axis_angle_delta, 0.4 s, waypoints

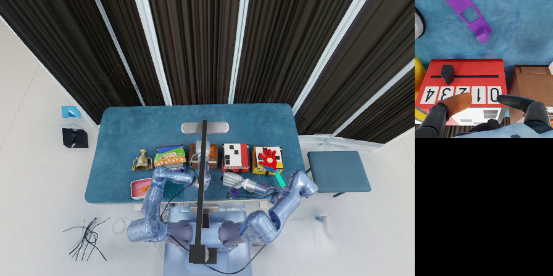R 323 -139 122, 57 -3 -82, 4 100 -1, 30, tips 3 100 112, -8 127 135, -13 79 74, -29 84 66, -47 88 59. L 457 3 137, -3 -14 -99, 100 -5 -2, 15, tips -3 104 107, 14 122 133, 23 76 91, 36 81 75, 55 88 71. Camera -86 -26 1383, 46 1 -89, -1 -100 -2

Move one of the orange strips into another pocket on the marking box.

right position: 0.0 0.0 0.0; gripper: 3.6; index: 0.0 0.0 0.0
left position: -0.1 0.0 -0.4; rotation: 0.99 -0.02 0.10 7.5; gripper: 0.0; thumb: 0.0 0.0 0.0
